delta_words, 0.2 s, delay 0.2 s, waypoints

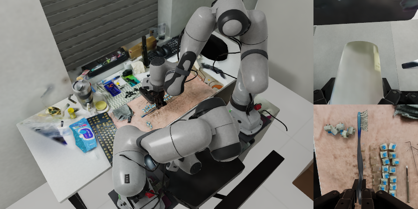R 12 1110 903, 1 100 0, -60 0 80, 9. L 22 1257 737, -48 53 70, -82 0 -57, 80. Camera 1176, 0 77 64, 100 0 0

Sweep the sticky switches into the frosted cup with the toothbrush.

R left 20 down 30 near 8 tipnear 1 ccw 2 tipleft 1 close 9 L left 5 near 1 tipaway 0 close 41
